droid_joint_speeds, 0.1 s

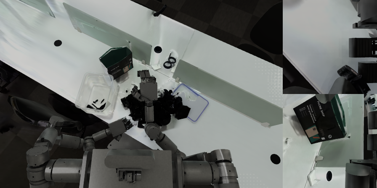R joints -103 124 -153 94 45 42 94, 498 -17 369, 58 44 -68, -80 46 -38, 54, tips -59 -60 141, -72 -121 139, -49 -140 138, -6 -90 63. L joints -123 -75 25 73 104 -47 57, 288 89 5, 17 0 -98, 75 -65 13, 9, tips -56 96 114, -57 115 113, -27 119 111, -11 105 32. Camera 46 -25 1348, 35 -1 -94, 2 -100 1

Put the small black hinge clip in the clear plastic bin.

[0.00, 0.00, 0.00, 0.00, 0.00, 0.00, 0.00, 0.54, 0.000, 0.000, 0.000, 0.000, 0.000, 0.000, 0.000, 0.000, 0.000, 0.000, 0.000, 0.000, 0.00, 0.01, -0.01, 0.03, -0.01, 0.01, 0.05, 0.95, 0.000, 0.000, 0.000, 0.000, 0.000, 0.000, 0.000, 0.000, 0.000, 0.000, 0.000, 0.000]
